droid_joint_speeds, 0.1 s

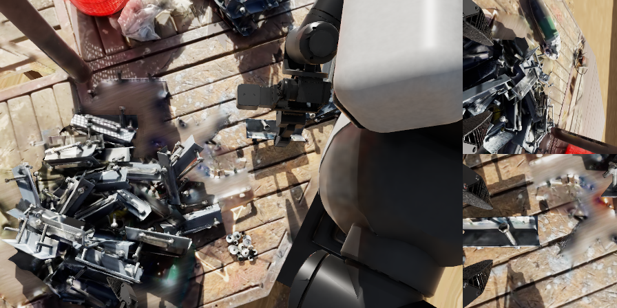R joints -42 -42 96 -118 -107 25 -66, 186 -70 77, 11 8 -99, 42 -91 -3, 73. L joints 15 8 43 -110 -14 29 -67, 376 453 208, 76 -28 -58, -35 -94 0, 92. Camera 171 210 1165, 7 -15 -99, -90 -45 0

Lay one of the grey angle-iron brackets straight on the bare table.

[0.04, 0.06, 0.03, 0.09, 0.08, -0.02, 0.05, 0.21, 0.00, 0.00, 0.00, 0.00, 0.00, 0.00, 0.00, 0.00]
